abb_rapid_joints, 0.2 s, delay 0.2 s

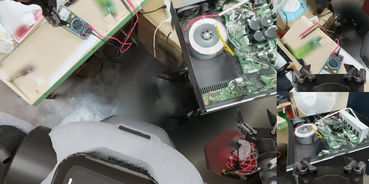R joints -117 72 71 136 23 -32 -38, 295 -326 141, 78 22 -59, 28 -96 1, 90. L joints 122 2 -81 -112 -27 34 52, 416 334 163, 25 -26 -93, -93 -32 -16, 90. Camera 109 -8 1002, 14 5 -99, 32 -95 0
T_ROB_R: MoveAbsJ [-117.4,71.7,70.7,136.0,23.3,-32.1,-37.5], vmax, fine, tool0;
T_ROB_R: g_MoveTo 89.8;
T_ROB_L: MoveAbsJ [122.1,2.1,-81.2,-111.9,-26.6,33.6,52.4], vmax, fine, tool0;
T_ROB_L: g_MoveTo 89.8;

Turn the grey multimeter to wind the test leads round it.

T_ROB_L: MoveAbsJ [123.2,16.2,-79.0,-105.5,-17.2,25.2,63.4], vmax, fine, tool0;
